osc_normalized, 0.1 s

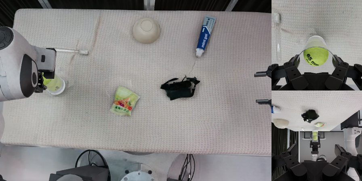R 463 -349 179, -11 93 -34, -99 -12 1, 85. L 396 391 155, 0 -1 -100, -99 -14 0, 71. Camera 177 28 1090, 23 4 -97, 15 -99 0

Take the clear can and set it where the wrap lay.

[0.000, 0.000, 0.000, 0.000, 0.000, 0.000, -1.00, 0.000, 0.002, -0.009, -0.004, -0.005, 0.000, 0.27]
